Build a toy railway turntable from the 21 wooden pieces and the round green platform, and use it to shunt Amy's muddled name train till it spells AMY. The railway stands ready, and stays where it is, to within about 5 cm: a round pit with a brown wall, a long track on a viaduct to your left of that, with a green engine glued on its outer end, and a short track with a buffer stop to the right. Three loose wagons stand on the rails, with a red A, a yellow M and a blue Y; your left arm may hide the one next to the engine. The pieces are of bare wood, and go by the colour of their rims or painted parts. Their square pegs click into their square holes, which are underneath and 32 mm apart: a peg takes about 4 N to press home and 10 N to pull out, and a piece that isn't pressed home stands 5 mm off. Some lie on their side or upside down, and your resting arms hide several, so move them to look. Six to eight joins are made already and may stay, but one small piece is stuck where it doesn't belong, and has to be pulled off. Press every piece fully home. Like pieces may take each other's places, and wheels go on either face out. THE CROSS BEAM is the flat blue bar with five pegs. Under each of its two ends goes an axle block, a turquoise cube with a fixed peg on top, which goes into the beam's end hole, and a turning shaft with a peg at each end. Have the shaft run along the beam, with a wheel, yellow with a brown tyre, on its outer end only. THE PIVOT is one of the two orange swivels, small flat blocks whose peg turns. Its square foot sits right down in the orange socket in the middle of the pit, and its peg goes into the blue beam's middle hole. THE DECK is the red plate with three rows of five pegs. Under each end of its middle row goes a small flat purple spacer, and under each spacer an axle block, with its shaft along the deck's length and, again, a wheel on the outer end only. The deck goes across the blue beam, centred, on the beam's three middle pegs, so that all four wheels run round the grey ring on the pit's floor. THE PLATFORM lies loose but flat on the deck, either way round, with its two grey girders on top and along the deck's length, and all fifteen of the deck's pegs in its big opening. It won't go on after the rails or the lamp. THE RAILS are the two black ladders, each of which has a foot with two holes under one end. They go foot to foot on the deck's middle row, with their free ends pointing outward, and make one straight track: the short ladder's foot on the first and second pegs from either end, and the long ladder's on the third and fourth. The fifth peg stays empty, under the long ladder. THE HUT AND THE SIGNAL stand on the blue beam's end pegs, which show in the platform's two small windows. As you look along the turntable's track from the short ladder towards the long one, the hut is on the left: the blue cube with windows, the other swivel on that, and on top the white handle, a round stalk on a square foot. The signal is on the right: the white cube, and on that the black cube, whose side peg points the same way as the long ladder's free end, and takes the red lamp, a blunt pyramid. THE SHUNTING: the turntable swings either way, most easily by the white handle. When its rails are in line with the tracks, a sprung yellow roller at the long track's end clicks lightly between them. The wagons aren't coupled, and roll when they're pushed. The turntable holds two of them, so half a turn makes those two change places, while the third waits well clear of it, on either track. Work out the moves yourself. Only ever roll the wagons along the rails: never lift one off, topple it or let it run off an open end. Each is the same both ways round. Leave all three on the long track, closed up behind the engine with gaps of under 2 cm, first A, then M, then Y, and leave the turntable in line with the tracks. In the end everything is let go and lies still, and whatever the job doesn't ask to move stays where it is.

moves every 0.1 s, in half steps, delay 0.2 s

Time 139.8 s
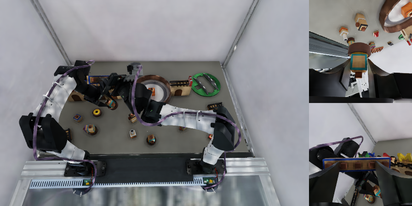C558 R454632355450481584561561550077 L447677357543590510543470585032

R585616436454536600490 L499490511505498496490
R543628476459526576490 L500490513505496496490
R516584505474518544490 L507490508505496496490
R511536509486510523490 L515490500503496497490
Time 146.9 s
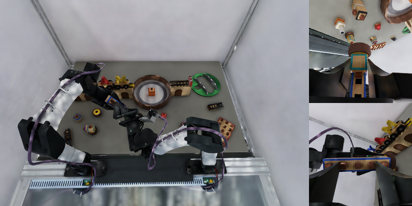C558 R465655343479485597531593521077 L458676352545589509548467581032

R457488484508476506490 L553460433476518463490
R467492487508482504490 L541470450482514470490
R474494489505486503490 L532476461488512476490
R479494492505488503490 L526482469492510480490
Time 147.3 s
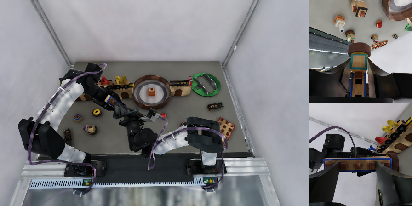C558 R465655343479485597530593521077 L459676351546588508549467581032

R483496493504492501490 L520486477493508483490
R483496493504492501490 L520486477493508483490
R486498494504494501490 L516488483496506487490
R489498497502494499490 L512490486496506489490
R493498498502496499490 L510494491499504490490
R495500497502498499490 L505496494500504492490
R497502497501500497490 L501498497501502496490
R499502498 L499500503503502497490
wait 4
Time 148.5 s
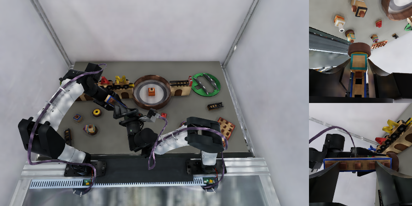C558 R465655343479485597530593521077 L459676351546588508549467581032

hold
hold
L496502501
hold
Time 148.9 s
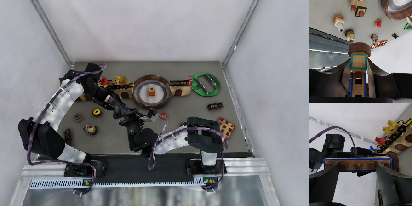C558 R465655343479485596531593521077 L460676351547588509549466580032

hold
hold
hold
hold
